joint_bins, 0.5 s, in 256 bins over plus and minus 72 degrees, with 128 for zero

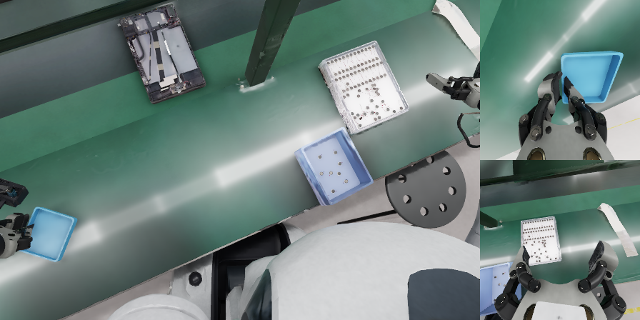R joints -86 -73 114 -118 -57 -24 66, 457 -349 215, 80 20 -57, 25 -97 0, 121. L joints 145 -45 -132 -95 46 -42 -41, 125 582 54, 23 -8 -97, -32 -95 0, 3. Camera 149 200 854, 16 -11 -98, -2 -99 11

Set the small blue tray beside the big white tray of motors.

128 128 128 128 128 128 128 255 126 132 137 106 123 146 115 0
